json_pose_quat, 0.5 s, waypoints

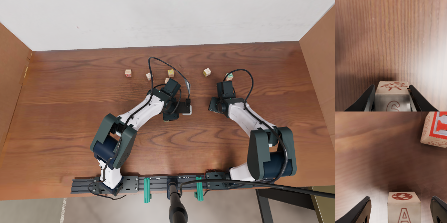R 353 -246 38, 36 -10 -93, -28 -96 -1, 54. L 314 -32 47, 1 -37 -93, -100 2 -2, 31. Camera 44 15 864, 33 -1 -94, -4 -100 -1
{"right": {"position": [0.353, -0.246, 0.038], "rotation": [0.023, 0.971, -0.140, 0.191], "gripper": 0.054}, "left": {"position": [0.314, -0.032, 0.047], "rotation": [0.129, 0.687, -0.702, 0.138], "gripper": 0.031}}

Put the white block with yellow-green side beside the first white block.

{"right": {"position": [0.344, -0.246, 0.023], "rotation": [0.024, 0.976, -0.132, 0.170]}, "left": {"position": [0.306, -0.024, 0.028], "rotation": [0.123, 0.694, -0.698, 0.127], "gripper": 0.020}}
